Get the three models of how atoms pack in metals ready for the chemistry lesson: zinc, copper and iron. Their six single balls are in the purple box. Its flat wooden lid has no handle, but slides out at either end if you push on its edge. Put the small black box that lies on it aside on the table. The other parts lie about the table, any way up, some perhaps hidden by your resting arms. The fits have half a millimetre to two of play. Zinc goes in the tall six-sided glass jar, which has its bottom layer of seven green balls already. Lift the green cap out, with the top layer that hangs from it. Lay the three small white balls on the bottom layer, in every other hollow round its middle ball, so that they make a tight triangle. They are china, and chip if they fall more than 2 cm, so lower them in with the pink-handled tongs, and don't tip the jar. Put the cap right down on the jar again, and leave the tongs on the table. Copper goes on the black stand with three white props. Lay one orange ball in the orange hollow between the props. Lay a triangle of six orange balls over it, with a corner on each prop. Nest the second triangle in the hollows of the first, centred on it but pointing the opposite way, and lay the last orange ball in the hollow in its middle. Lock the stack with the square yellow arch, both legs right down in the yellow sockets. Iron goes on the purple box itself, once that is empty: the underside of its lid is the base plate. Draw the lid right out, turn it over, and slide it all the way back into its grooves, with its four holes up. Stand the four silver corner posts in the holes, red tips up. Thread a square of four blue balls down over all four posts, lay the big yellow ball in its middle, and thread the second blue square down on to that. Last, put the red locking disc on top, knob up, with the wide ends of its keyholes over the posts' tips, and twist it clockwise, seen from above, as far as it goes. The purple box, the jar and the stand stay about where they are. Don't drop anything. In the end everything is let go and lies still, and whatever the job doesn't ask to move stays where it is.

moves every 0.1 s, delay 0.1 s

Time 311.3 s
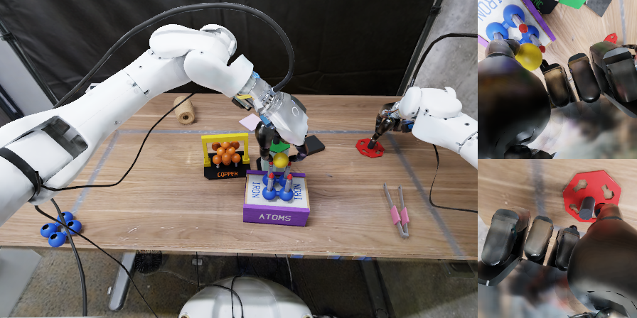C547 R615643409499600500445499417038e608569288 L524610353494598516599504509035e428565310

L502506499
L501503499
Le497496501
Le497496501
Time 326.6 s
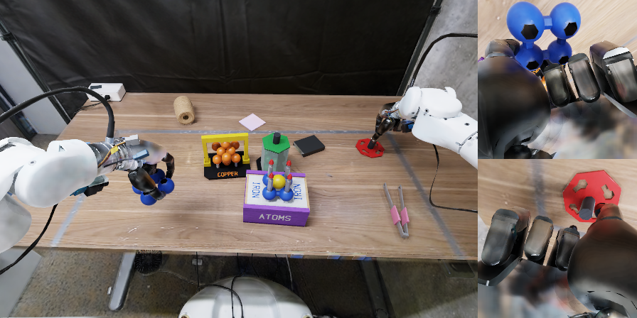C547 R615643409499600500445499417038e608569288 L459616338510599497508502600035e382558239

L522492507501506496490
L523491507501506496490
L531491506500509495490
L537489507501512495490e506515524
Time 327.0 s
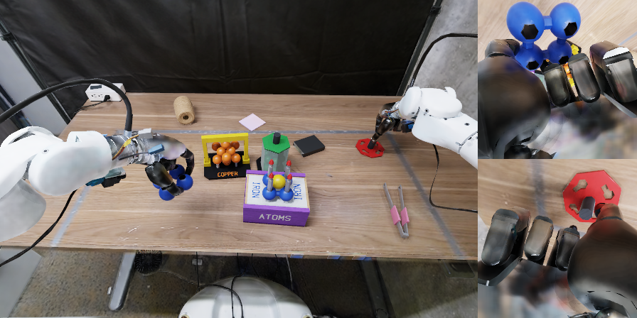C547 R615643409499600500445499417038e608569288 L471614339517598494519502598035e383561245

L522490509502507497490e506515515
L524490508502507498490
L531491506502509500490
L538489507503511500490
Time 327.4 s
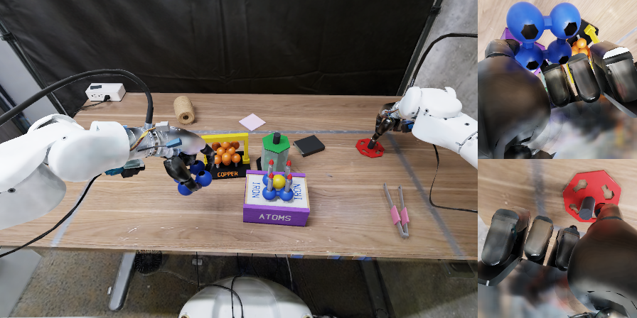C547 R615643409499600500445499417038e608569288 L481612340518598493531501595035e386566253

L526489508503507500490
L527489507503508501490
L533491506503510503490
L541489507503512503490
